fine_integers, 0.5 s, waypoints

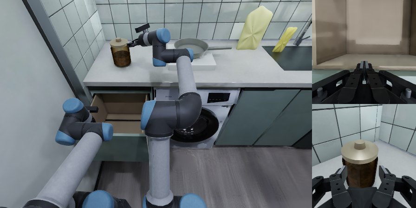R 854 132 1033, 58 72 -40, 78 -63 0, 60. L 370 324 723, 18 0 -98, 1 -100 0, 1. Camera -126 -66 1496, 68 4 -73, 4 -100 -2
85350,13180,103264,-20633,-9913,-13595,5997,37028,32393,72333,31278,126,2847,136

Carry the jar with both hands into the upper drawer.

85339,13177,103292,-20638,-9915,-13590,5982,41717,31873,79552,31186,-159,3598,4205
